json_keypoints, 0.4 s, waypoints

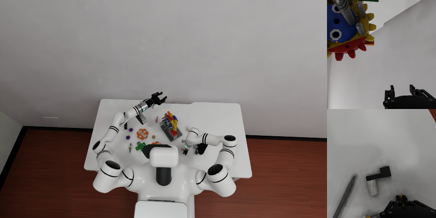R 277 -146 13, 1 2 -100, -86 50 0, 10. L 561 29 307, 63 -76 -12, 77 64 -4, 42. Camera -157 -18 1373, 50 3 -87, 4 -100 -2
{"right": {"points": [275.9, -149.2, 132.9, 290.2, -153.7, 12.9, 264.6, -138.8, 13.0]}, "left": {"points": [485.2, 120.9, 322.2, 585.1, 49.3, 305.9, 537.5, 9.4, 308.5]}}

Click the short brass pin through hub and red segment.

{"right": {"points": [274.7, -149.4, 137.3, 285.5, -151.9, 17.4, 268.4, -141.5, 17.3]}, "left": {"points": [486.1, 121.8, 321.3, 585.0, 48.9, 305.8, 537.9, 10.0, 308.9]}}
